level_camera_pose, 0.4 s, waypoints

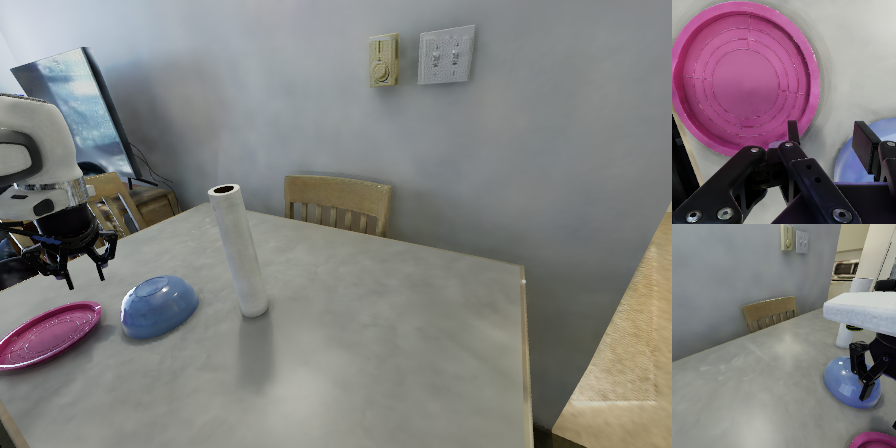R -548 320 459, -16 99 -3, 71 14 69, 44. Camera 429, -3 45 89, 100 8 0
R363580365484599497571514569044

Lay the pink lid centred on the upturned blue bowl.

R359582370488598487569518570043
